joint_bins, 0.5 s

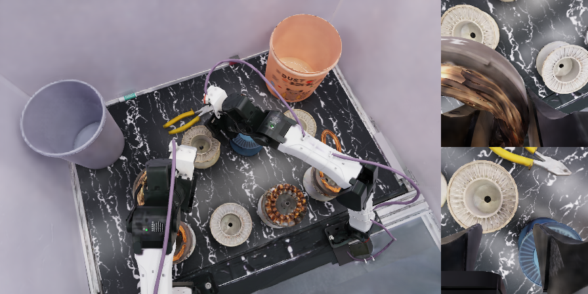R joints 37 120 119 -42 -1 2, 444 32 208, 58 44 -69, 59 -80 -1, 59. L joints -19 85 106 -82 8 11, 266 199 298, 42 -29 -86, -53 -85 2, 34. Camera 122 145 1045, 29 -11 -95, -33 -94 0

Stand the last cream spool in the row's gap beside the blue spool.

128 127 128 128 128 128 173 74 113 105 133 110 95 0
